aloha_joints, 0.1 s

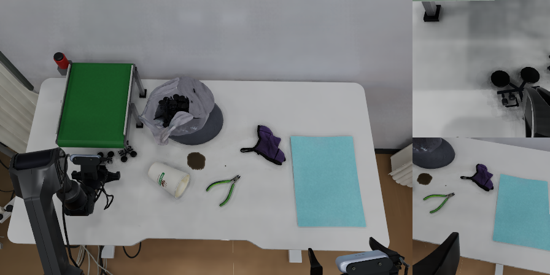R joints 2 -1 -25 4 70 -9, 90 -286 355, 75 9 -66, 16 -99 5, 125. L joints 12 143 -39 10 -63 1, 382 339 44, 76 -2 -65, -3 -100 0, 4. Camera 43 -4 1116, 37 0 -93, 0 -100 -1
[0.209, 2.499, -0.676, 0.182, -1.094, 0.026, 0.03, 0.030, -0.017, -0.432, 0.078, 1.215, -0.152, 1.00]

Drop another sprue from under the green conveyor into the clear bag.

[0.240, 2.355, -0.526, 0.201, -1.040, 0.030, 0.00, 0.030, -0.017, -0.432, 0.078, 1.215, -0.152, 1.00]
